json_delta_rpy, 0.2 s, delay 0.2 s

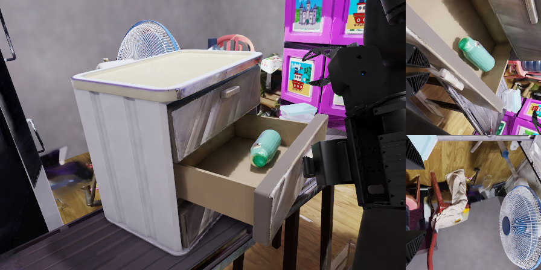R 392 -190 232, 85 40 -35, 43 -14 89, 80. L 37 347 205, 63 -52 -58, -64 -77 0, 6. Camera -162 733 457, 72 -57 -40, -64 -77 -7

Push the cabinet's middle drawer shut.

{"left": {"position": {"x": 10.4, "y": 2.9, "z": -0.5}, "grip": 0.04}}
